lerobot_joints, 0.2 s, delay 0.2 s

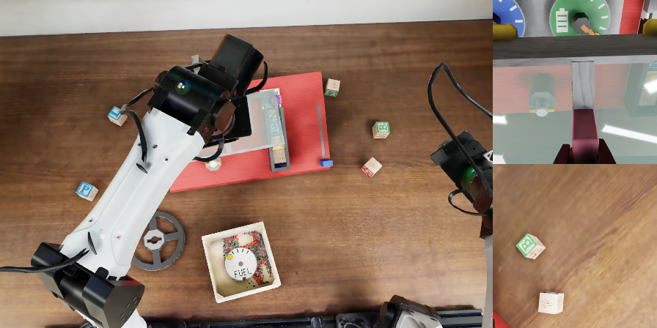R joints -22 63 62 -53 0 32, 270 -359 230, 56 -22 -80, -69 -66 -29, 88. L joints -33 103 111 -78 -8 -37, 353 57 250, 34 -5 -94, 12 -99 10, 11. Camera 34 36 895, 36 -2 -93, -4 -100 1
{"right_j1.pos": -21.7, "right_j2.pos": 62.5, "right_j3.pos": 62.3, "right_j4.pos": -53.5, "right_j5.pos": 0.0, "right_j6.pos": 32.3, "right_grip.pos": 89, "left_j1.pos": -32.7, "left_j2.pos": 103.4, "left_j3.pos": 111.3, "left_j4.pos": -78.4, "left_j5.pos": -8.4, "left_j6.pos": -36.5, "left_grip.pos": 11}

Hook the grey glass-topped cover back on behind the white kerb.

{"right_j1.pos": -21.7, "right_j2.pos": 62.5, "right_j3.pos": 62.3, "right_j4.pos": -53.5, "right_j5.pos": 0.0, "right_j6.pos": 32.3, "right_grip.pos": 89, "left_j1.pos": -27.3, "left_j2.pos": 104.5, "left_j3.pos": 104.9, "left_j4.pos": -71.8, "left_j5.pos": -10.6, "left_j6.pos": -30.3, "left_grip.pos": 0}
